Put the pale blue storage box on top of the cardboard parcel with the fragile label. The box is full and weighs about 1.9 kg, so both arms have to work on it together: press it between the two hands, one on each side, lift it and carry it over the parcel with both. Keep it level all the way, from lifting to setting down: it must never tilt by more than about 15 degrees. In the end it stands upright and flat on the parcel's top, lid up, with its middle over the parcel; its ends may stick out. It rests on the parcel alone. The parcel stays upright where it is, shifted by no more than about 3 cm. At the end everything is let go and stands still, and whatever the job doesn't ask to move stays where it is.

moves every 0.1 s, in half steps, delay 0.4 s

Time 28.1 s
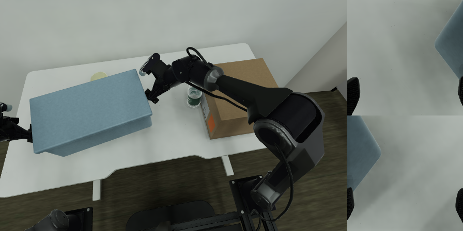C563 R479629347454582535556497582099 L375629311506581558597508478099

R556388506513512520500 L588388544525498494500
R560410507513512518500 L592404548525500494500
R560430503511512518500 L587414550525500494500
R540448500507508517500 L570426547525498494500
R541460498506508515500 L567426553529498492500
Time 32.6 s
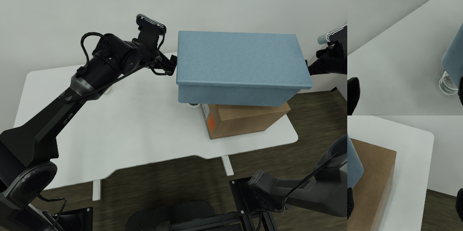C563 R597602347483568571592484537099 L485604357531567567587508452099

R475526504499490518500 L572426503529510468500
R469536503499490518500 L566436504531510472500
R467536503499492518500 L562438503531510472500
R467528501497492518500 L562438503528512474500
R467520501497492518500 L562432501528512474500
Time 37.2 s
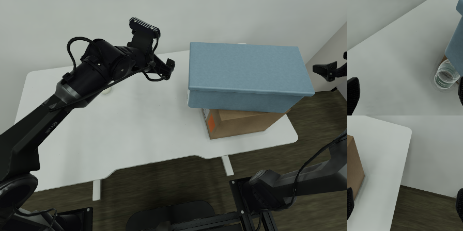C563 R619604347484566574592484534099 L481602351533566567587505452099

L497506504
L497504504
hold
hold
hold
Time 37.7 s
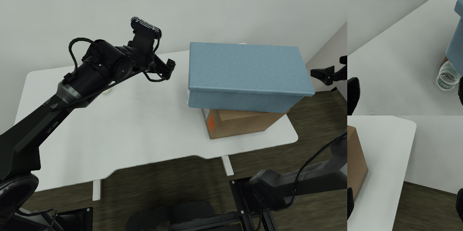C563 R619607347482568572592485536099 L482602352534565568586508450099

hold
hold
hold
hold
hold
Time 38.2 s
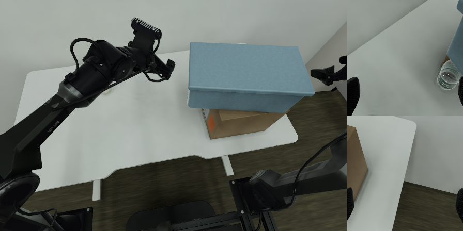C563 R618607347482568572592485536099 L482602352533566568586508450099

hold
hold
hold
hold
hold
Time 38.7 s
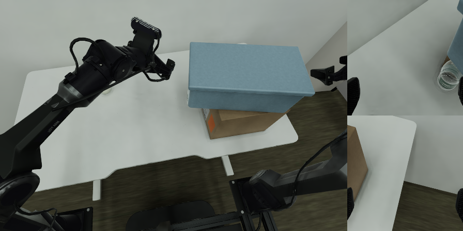C563 R619607347482568571592485536099 L482602352533565568586508450099

hold
hold
hold
hold
hold
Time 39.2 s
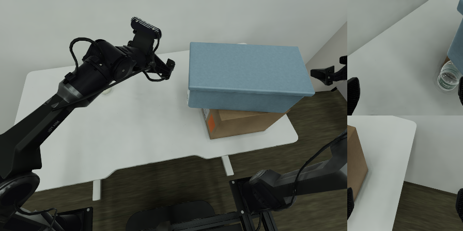C563 R619607347482568571592485536099 L482602352533565568586508450099

done
